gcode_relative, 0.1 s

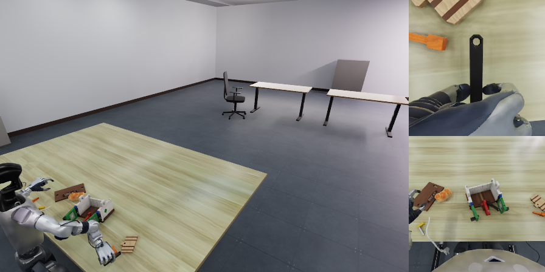R 181 -428 49, 13 -1 -99, -10 -99 0, 13, tips -6 81 132, -3 108 130, -12 81 87, -26 81 86, -39 85 77. L 241 248 216, 76 -24 -61, 65 16 75, 41, tips 0 71 135, 0 126 135, 12 82 88, 27 82 88, 40 85 79. Camera -206 -1270 1109, 76 50 -41, 55 -84 0

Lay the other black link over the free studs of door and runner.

T1 G91 G1 X1.8 Y8.6 Z12.6 A-0.2 B0.1 C3.9 S0.0
T2 G91 G1 X0.0 Y0.0 Z0.0 A0.0 B0.0 C0.0 S45.1
